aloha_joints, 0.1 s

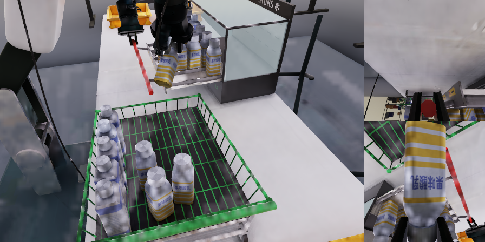R joints -66 -94 50 -121 -101 62 73, 316 -234 271, 4 31 -95, -88 46 11, 36. L joints -1 56 -5 -124 77 67 -26, 204 201 130, 3 -57 -82, 100 6 0, 15. Camera 195 -957 575, 15 76 -63, 98 -21 -3
[-0.010, 0.976, -0.088, -2.166, 1.341, 1.167, -0.453, 0.31, -1.145, -1.641, 0.868, -2.106, -1.757, 1.084, 1.273, 0.75]

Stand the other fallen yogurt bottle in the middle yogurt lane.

[-0.010, 0.976, -0.088, -2.166, 1.341, 1.167, -0.453, 0.00, -1.022, -1.639, 0.793, -2.106, -1.885, 0.917, 0.966, 0.00]
